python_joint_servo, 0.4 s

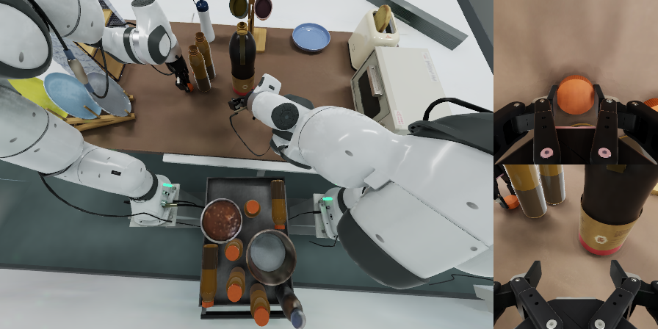R joints -45 -35 95 -151 -15 202 55, 377 43 101, 68 40 -62, 52 -86 1, 88. L joints -15 3 0 -140 -7 144 -100, 479 313 18, 1 -7 -100, 100 8 0, 42. Camera -119 -9 702, 32 2 -95, 7 -100 0
right.servo_j([-0.782, -0.619, 1.666, -2.641, -0.258, 3.525, 0.954])
right.gripper.move(0.088)
left.servo_j([-0.260, 0.047, -0.008, -2.443, -0.129, 2.509, -1.745])
left.gripper.move(0.042)

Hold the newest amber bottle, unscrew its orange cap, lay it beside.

right.servo_j([-0.785, -0.616, 1.668, -2.635, -0.251, 3.520, 0.949])
right.gripper.move(0.087)
left.servo_j([-0.265, 0.064, -0.005, -2.425, -0.129, 2.505, -1.739])
left.gripper.move(0.002)
